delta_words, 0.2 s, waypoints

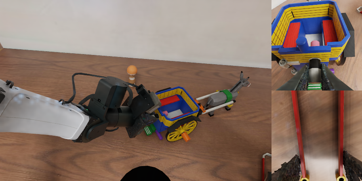R 403 549 139, 9 97 21, 88 2 -47, 57. L 62 456 333, 79 50 36, 37 9 -93, 15. Camera 567, 2 71 70, 100 -3 0

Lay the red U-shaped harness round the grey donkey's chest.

R right 6 up 51 away 4 tipaway 1 tipright 1 close 5 L right 0 tipaway 0 close 6
